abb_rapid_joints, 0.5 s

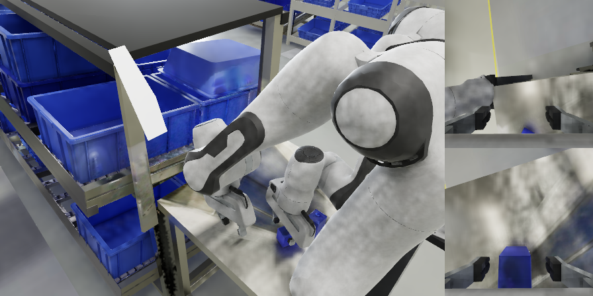R joints 56 21 6 -142 -7 170 43, 222 142 54, 5 12 -99, 94 -34 0, 72. L joints 7 -14 -9 -160 1 121 -37, 279 300 155, -42 7 -90, 89 -16 -43, 72. Camera -106 695 843, 58 -54 -61, -68 -73 0
T_ROB_R: MoveAbsJ [56.0,21.2,6.0,-142.0,-6.7,170.3,42.9], vmax, fine, tool0;
T_ROB_R: g_MoveTo 72.2;
T_ROB_L: MoveAbsJ [7.3,-14.2,-9.4,-159.7,1.4,120.5,-37.3], vmax, fine, tool0;
T_ROB_L: g_MoveTo 71.9;

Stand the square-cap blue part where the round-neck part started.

T_ROB_R: MoveAbsJ [58.1,26.2,2.9,-150.8,-7.3,198.7,42.8], vmax, fine, tool0;
T_ROB_R: g_MoveTo 72.3;
T_ROB_L: g_MoveTo 72.1;
